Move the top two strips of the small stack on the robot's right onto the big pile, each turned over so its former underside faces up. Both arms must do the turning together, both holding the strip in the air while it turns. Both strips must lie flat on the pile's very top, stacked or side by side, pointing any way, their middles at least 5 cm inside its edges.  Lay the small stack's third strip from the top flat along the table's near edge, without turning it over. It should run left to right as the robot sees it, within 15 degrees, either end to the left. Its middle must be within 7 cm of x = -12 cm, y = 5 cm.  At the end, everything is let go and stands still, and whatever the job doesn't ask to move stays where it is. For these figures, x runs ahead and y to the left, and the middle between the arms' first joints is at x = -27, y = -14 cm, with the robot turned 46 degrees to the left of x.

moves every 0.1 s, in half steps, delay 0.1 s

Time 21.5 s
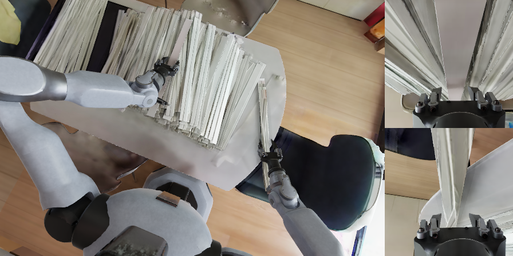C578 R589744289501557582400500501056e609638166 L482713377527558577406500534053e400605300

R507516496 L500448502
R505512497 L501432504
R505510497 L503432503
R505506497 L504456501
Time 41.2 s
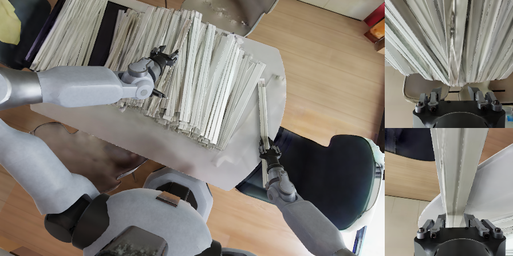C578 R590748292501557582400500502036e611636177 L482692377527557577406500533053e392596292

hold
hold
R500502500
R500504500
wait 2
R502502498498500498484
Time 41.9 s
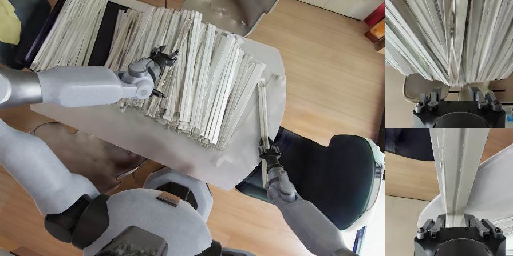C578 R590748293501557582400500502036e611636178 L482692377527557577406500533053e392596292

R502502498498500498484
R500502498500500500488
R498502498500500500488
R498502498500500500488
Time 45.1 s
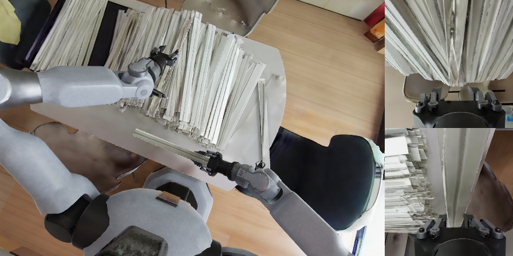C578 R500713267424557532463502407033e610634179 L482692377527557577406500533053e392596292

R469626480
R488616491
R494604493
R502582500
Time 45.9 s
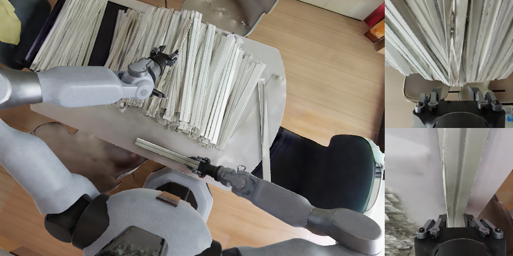C578 R493749264423557530464500407033e609645208 L482692377527557577406500533053e392596292

R505506503
R503500503
R503500503
R503500503
R503500503
R503500503
R503500503
hold
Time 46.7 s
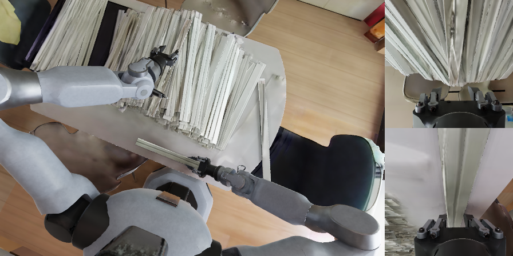C578 R494750264424557530464500407033e609644210 L482692377527557577406500533053e392596292

hold
hold
hold
R500500500500500500522
R500500500500500500522
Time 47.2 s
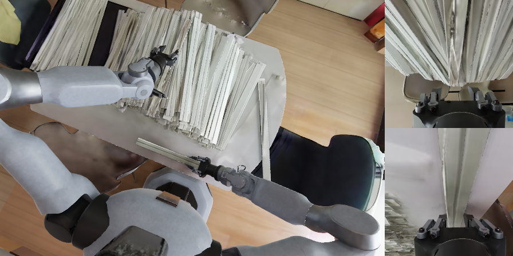C578 R494750264424557530463500407035e609644210 L482692377527557577406500533053e392596292

R500500500498500500517
R500500498498500500505
hold
hold
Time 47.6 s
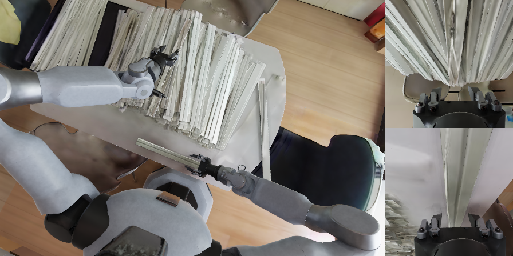C578 R494750264424557530463500407054e609643209 L482692377527557577406500533053e392596292

hold
R500464500
R500430500
R494410501
R494408499
R494444499
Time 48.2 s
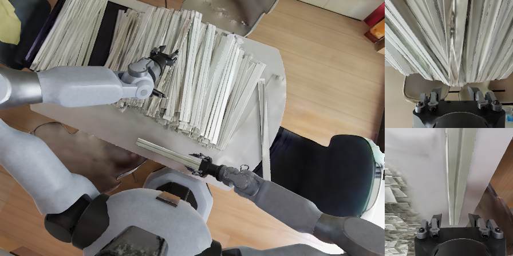C578 R495738264424558530463499407054e610638203 L482692377527557577406500533053e392596292

R494478501
R498496498
hold
hold
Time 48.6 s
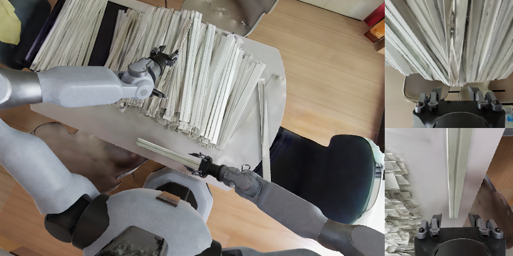C578 R494733264424557530463500407054e610635200 L482692377527557577406500533053e392596292

hold
hold
hold
hold
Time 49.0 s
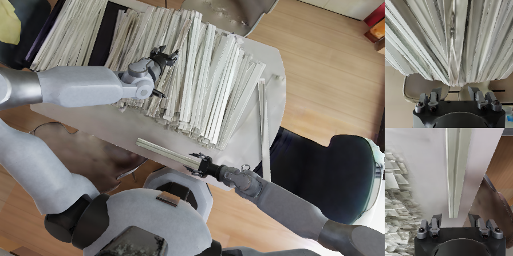C578 R494733264424557530463499407054e610635199 L482692377527557577406500533053e392596292

hold
hold
hold
hold
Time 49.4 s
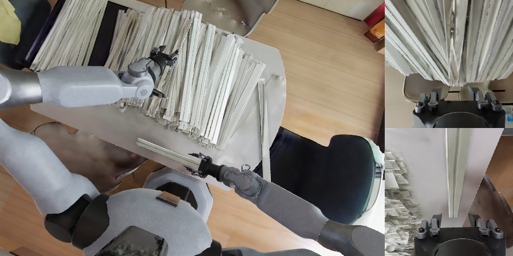C578 R494733264424557530463499407054e610635199 L482692377527557577406500533053e392596292

hold
hold
hold
hold
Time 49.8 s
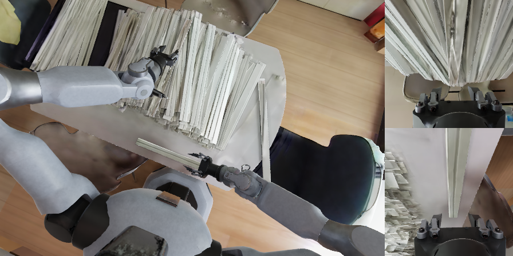C578 R494733264424557530463500407054e610635199 L482692377527557577406500533053e392596292

done
